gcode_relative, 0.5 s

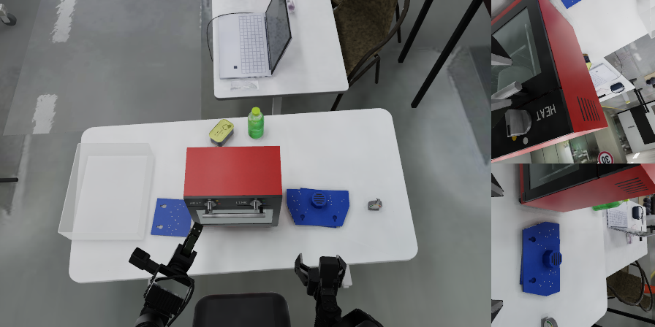R 317 -218 193, 84 -8 -53, -9 -100 0, 96. L 396 128 230, 89 -32 -33, 18 -42 89, 36. Camera 49 -25 1329, 45 0 -89, -5 -100 -2

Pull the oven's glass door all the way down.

T1 G91 G1 X0.0 Y0.0 Z0.0 A0.0 B0.0 C0.0 S96.2
T2 G91 G1 X1.4 Y-39.2 Z0.5 A-14.1 B6.5 C-3.2 S35.3
